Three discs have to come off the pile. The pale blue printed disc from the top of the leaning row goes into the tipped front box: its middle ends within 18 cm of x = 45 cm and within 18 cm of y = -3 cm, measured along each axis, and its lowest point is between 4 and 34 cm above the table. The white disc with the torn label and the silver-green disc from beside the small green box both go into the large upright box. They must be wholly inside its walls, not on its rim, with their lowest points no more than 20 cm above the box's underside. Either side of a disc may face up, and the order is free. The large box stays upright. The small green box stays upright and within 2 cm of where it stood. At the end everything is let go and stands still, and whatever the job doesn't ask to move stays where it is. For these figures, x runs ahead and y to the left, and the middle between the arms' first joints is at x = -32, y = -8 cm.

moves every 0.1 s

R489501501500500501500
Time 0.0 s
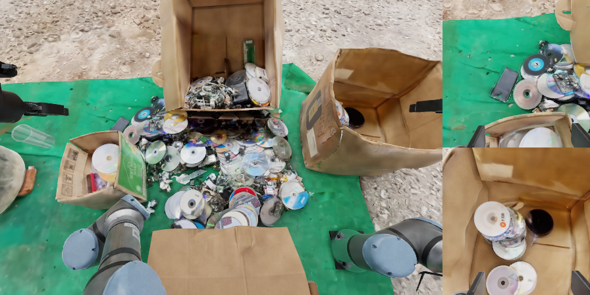C567 R639618329501586550600500498087 L373623332502588547600499499088

R479502503499500502500
R455505505498499505500
R436507508498499507500
R415509510497499509492
R400511512496499510492
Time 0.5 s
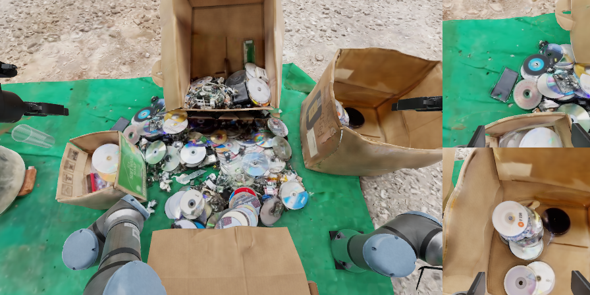C567 R625619331496587549600506499087 L373623332502588547600499499088

R390513513496498511488
R384513513496498511488
R381512514496498512489
R379511514496498512492
R379512513496498512491
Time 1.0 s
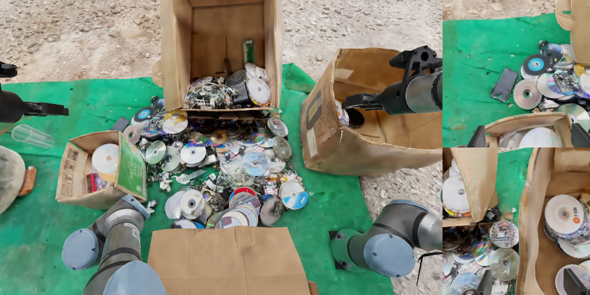C567 R591623335485588545599517500074 L373623332502588547600499499088

R378514512496498513493
R379517510496498513492
R379520509495498514494
R380525506495498514494
R381530504495498515495
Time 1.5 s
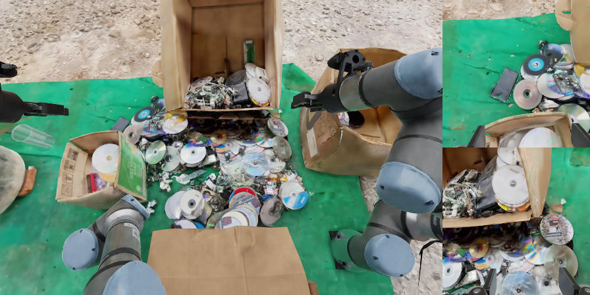C567 R555629338472587540595530501066 L373623332502588547600499499088

R382535501495498516495
R384539498494498516500
R387545495494498517500
R389550492494498517500
R391555489494498517500
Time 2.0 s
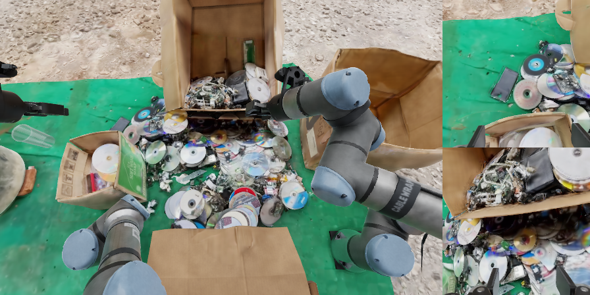C567 R520641338457583534589546500062 L373623332502588547600499499088

R393558487494497518500
R394560486494497518500
R395561485494497518500
R395561485493497518500
R396561485493497518500
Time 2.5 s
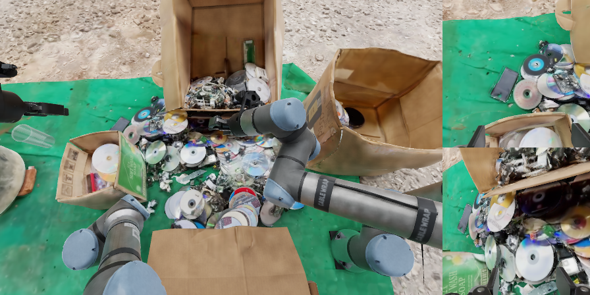C567 R488659334441576528579562499062 L373623332502588547600499499088

R395561485493497518500
R395560485494497518500
R398561487494498517500
R401561488494498516500
R408562492495498514500
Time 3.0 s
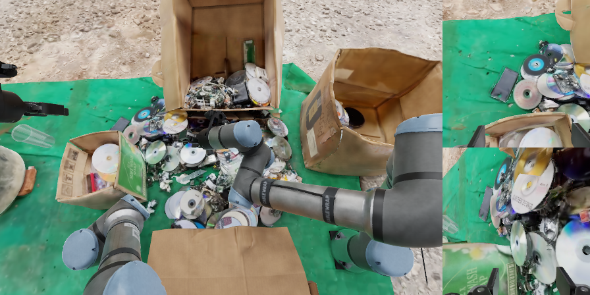C567 R457677330428566521567575496062 L373623332502588547600499499088

R415563496496498511500
R429558500498499508500
R441553502499499505500
R459539502499500503500
R474525502
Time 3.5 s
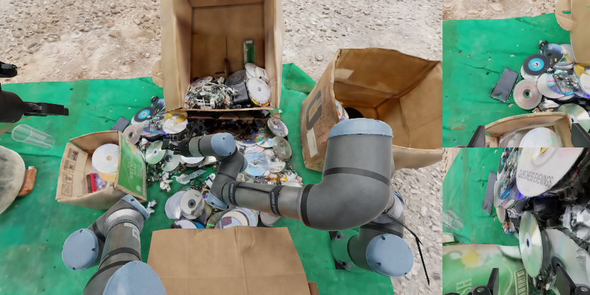C567 R437693330422560519560579495062 L373623332502588547600499499088

R486514501
R493507501
R496503500
R498502500
hold
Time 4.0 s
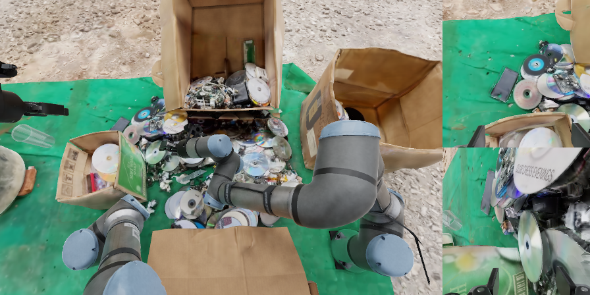C567 R434696330422560519560580495062 L373623332502588547600499499088

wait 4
R493506501
R485513503501499500500
R478516504
R473518505
R473516506
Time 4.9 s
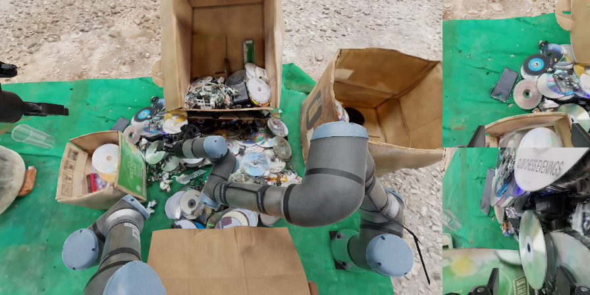C567 R430699331422559519560580495062 L373623332502588547600499499088

R473515506
R480511504
R487507503
R493504501501500499460
R496502501501500499460
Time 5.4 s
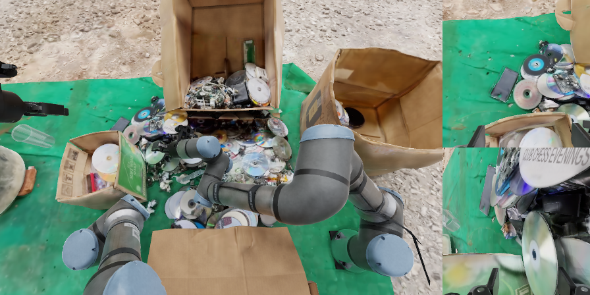C567 R424702332422559519560580496062 L373623332502588547600499499088

R498501500500500499460
R499500500
R500499500500500500460
R500498500500500500463
R500498500500500500477
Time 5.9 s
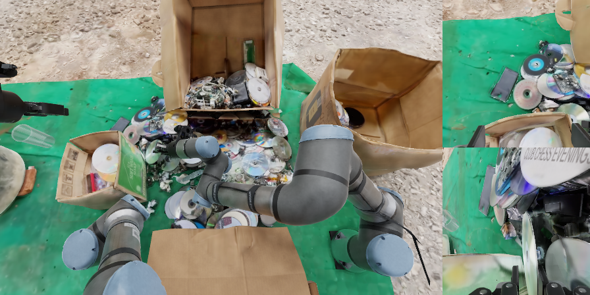C567 R424702332422560519560580496019 L373623332502588547600499499088

R500498500500500500478
R501490500500500500483
R503483500500500501495
R509470498
R514460497
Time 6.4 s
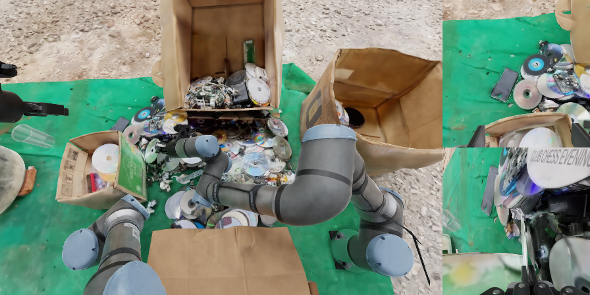C567 R424699332422560519560580496003 L373623332502588547600499499088

R518456496
R520453496
R517464498
R512475499
R508485500
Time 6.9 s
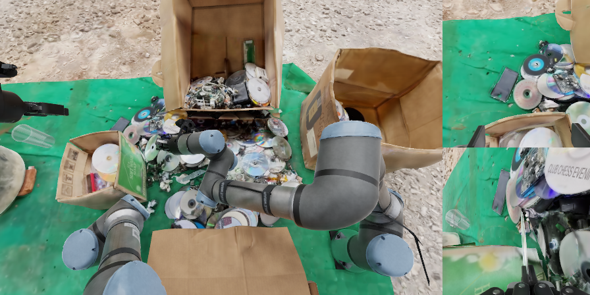C567 R428688331422560519560580496003 L373623332502588547600499499088

R505492501
R503495501
R502497501
R502498501
hold
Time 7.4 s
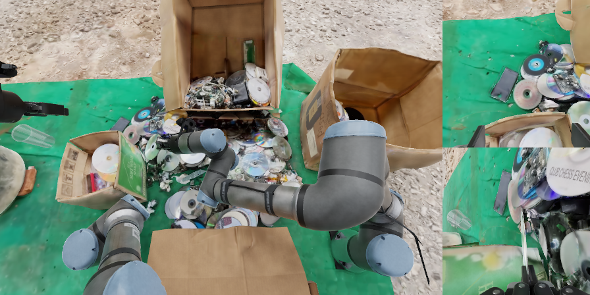C567 R429686331422560519560580496003 L373623332502588547600499499088

hold
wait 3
R512494504500498499497
R524487508501496498497
R546475515501492497497
R563466521501489496497
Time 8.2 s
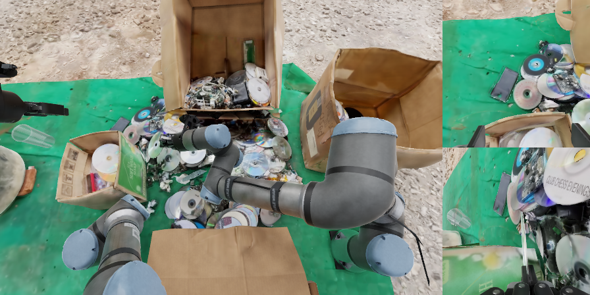C567 R435683333422560517561579498003 L373623332502588547600499499088

R577458526501487495497
R587453529501485494497
R593450530501484494497
R596448530501483494497
R598446527501483494497
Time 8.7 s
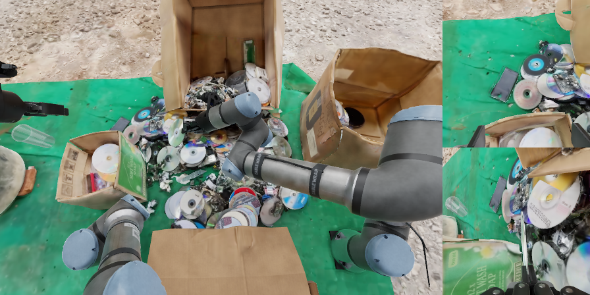C567 R463668343424565504565575510003 L373623332502588547600499499088

R599445524501482494497
R599444519501482494497
R600443515501482494497
R600442510502481494497
R599440506502481494497
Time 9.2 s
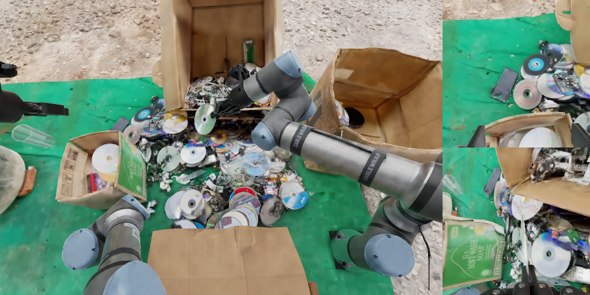C567 R490653348429570493567571523003 L373623332502588547600499499088

R599439501502480493497
R599439497502480493497
R599438492501479493497
R599438489501479493497
R599437486501479493497
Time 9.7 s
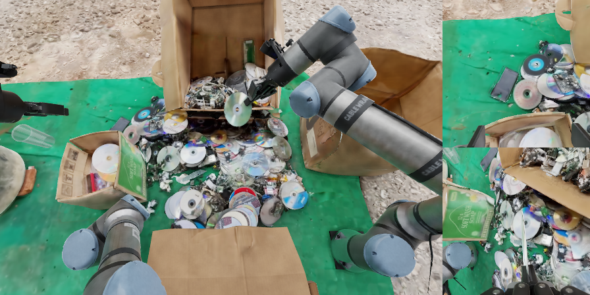C567 R520635348437575480566565538003 L373623332502588547600499499088

R599437484501479493497
R599437484502479493497
R600438483502479493497
R602442485502479493497
R604445487501479493497
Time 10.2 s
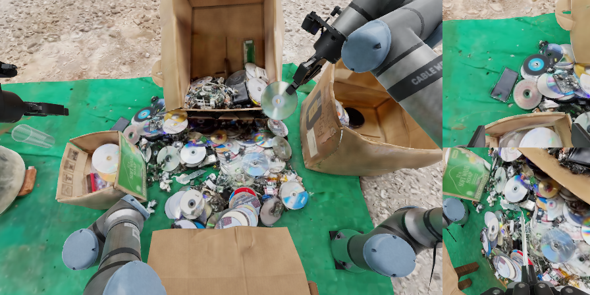C567 R550616344449580469560559553003 L373623332502588547600499499088

R606452491501480493497
R609458494501481493497
R611467499501482494497
R613474502501483494497
R614483507501485495497
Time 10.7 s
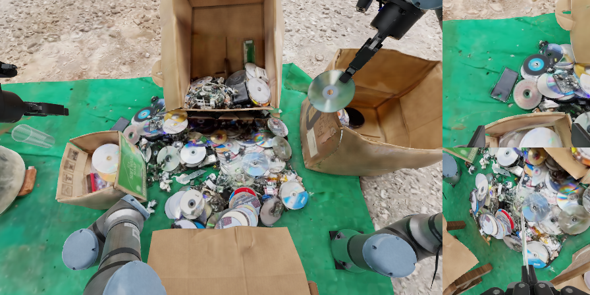C567 R582604343461584462553554565003 L373623332502588547600499499088

R615490510500486495497
R614498515500487496497
R614504518500488496497
R611509520500489496497
R609512521500490496497
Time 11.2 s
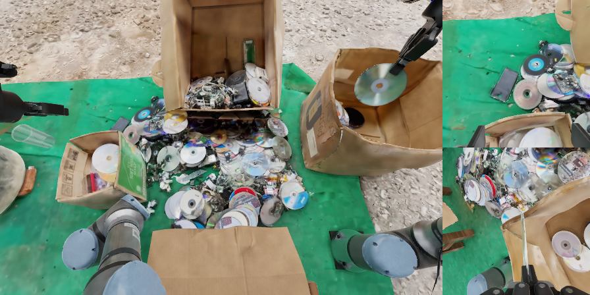C567 R616604348471586458546551572003 L373623332502588547600499499088

R595512519500492497497
R583511516500493498497
R558509511500495498497
R537506507500497499497
R520504504
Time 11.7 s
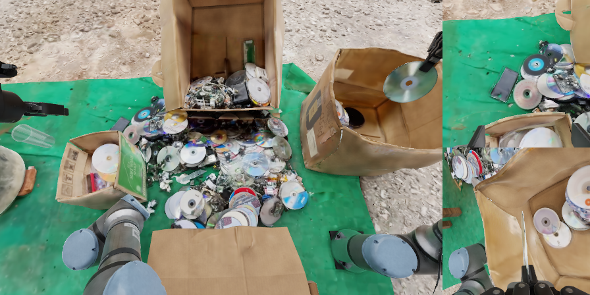C567 R638606353475587457542550576003 L373623332502588547600499499088

R510502502
R504501501
R502501501
hold
hold
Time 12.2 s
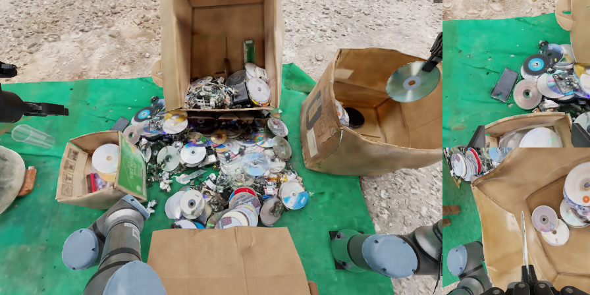C567 R640607353476587456542550576003 L373623332502588547600499499088

hold
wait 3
R499515498
R498529496
R497553494
R495570491
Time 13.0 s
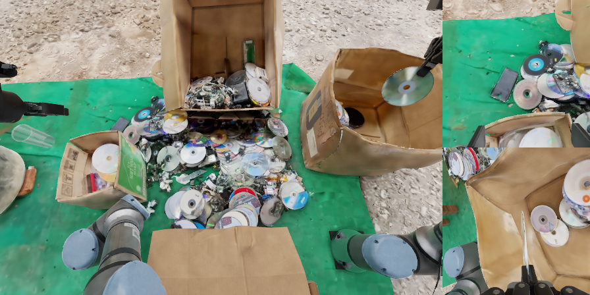C567 R640613353476586456542550576003 L373623332502588547600499499088

R494586489
R494596487
R493601486
R493604485
R493601485
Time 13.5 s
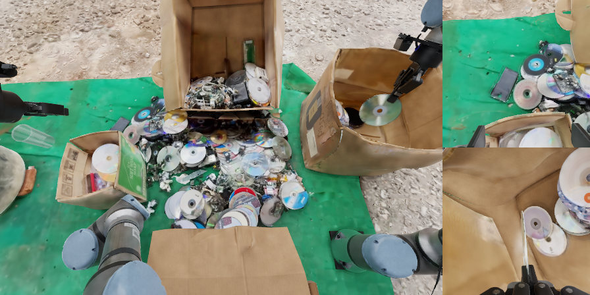C567 R639641350476587456542550576003 L373623332502588547600499499088

R493598485
R493591485
R493585485
R493578485
R492572486
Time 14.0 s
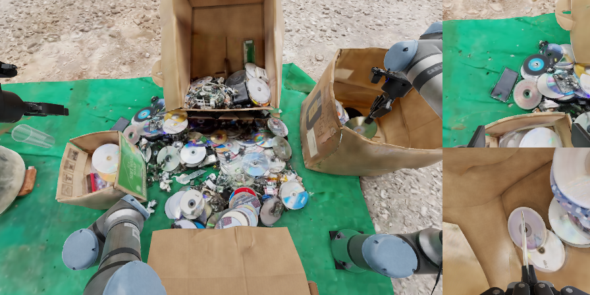C567 R637669346476587456542550576003 L373623332502588547600499499088

R492567486
R492564487
R493556488
R494549490
R496535492500500500540
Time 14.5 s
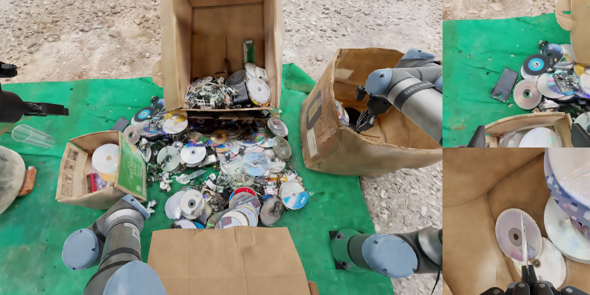C567 R635687342476587456542550576003 L373623332502588547600499499088

R497523495500500500540
R498514497500500500540
R498508498499500500540
R499504499499500500540
R499503499500500500540
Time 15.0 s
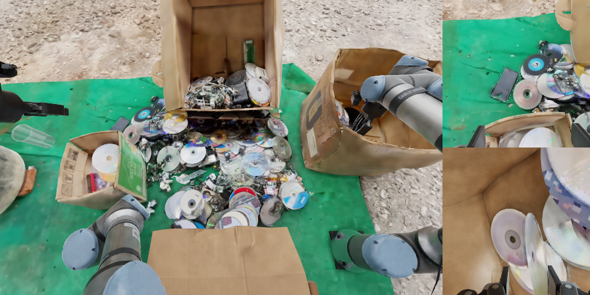C567 R634691341476587456542550576042 L373623332502588547600499499088

R499501499500500500528
R499501499500500500527
R499500500500500500522
R500500500500500500509
hold
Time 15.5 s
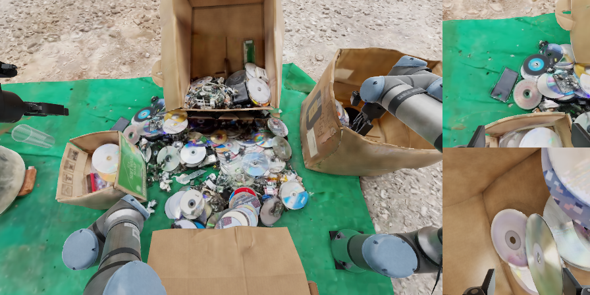C567 R634692341476586456542550575070 L373623332502588547600499499088

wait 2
R503490505
R505481509
R508461513
R510444515
R510424515
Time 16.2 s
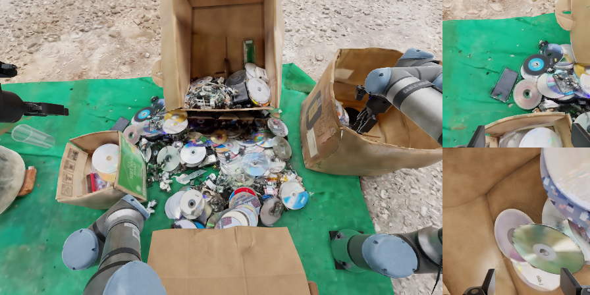C567 R635684344476586456542550575069 L373623332502588547600499499088

R509407514
R509395514
R509389513
R509386513500501500495
R510384513500501500495
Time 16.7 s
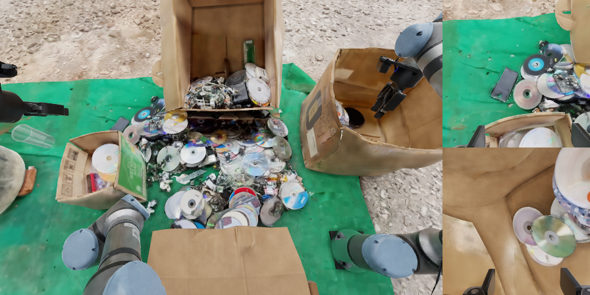C567 R638653348476586456542550575069 L373623332502588547600499499088

R500386509500501501493
R491388506
R464408495498502502495
R439426486497503502500
R418451476495503503500
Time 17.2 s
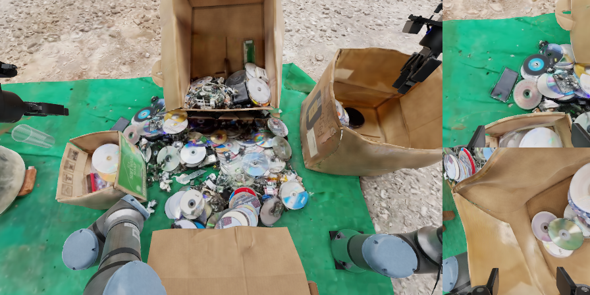C567 R631623349474586455543552574062 L373623332502588547600499499088

R404469470495504503500
R396481465495504503500
R392489463494504503500
R390495462494505504500
R390497462494505504500
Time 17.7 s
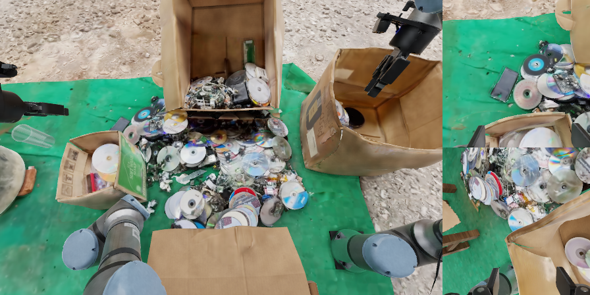C567 R600617340469582452544557569062 L373623332502588547600499499088

R390503461494505504500
R390508461494505504500
R392516461494505504500
R393522461494505504500
R395531461493505504500
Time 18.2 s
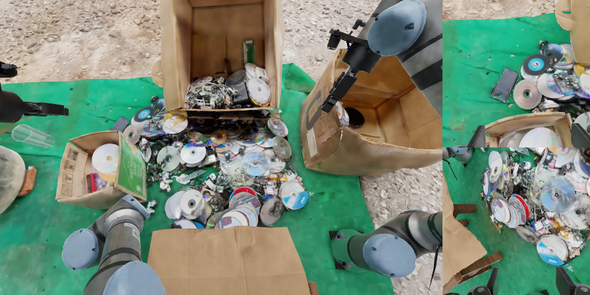C567 R567620328463578449545563563062 L373623332502588547600499499088

R397538461493505504500
R401546462493505504500
R404553463493505504500
R408560463493505504500
R411565464494505504500
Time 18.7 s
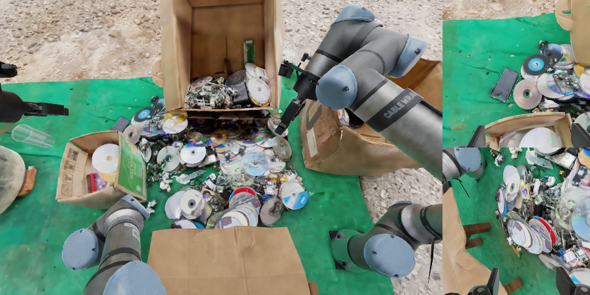C567 R538635317457572446546569556062 L373623332502588547600499499088

R413569464494505504500
R415572465493505504500
R416573465493505504500
R416574465493504504500
R416574465493504504500
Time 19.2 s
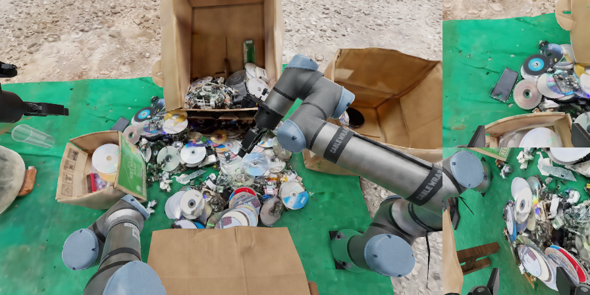C567 R511656307451567444546574549062 L373623332502588547600499499088

R416574465493504504500
R420573465494504504500
R423573464494504503500
R430571463495504502500
R437569462496503502500
